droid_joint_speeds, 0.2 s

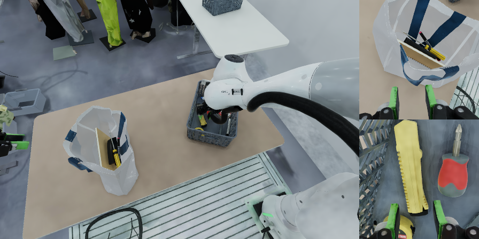R joints 14 5 0 -130 16 136 15, 509 -250 50, 1 20 -98, -20 -96 -19, 39. L joints -47 -39 47 -125 -7 111 53, 467 381 339, 17 -57 -81, -85 -51 17, 33. Camera 133 20 774, 48 -17 -86, -35 -94 -1

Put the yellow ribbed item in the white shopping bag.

[0.00, 0.09, 0.01, -0.02, 0.03, 0.11, -0.03, 0.53, 0.00, 0.00, 0.00, 0.00, 0.00, 0.00, 0.00, 0.60]
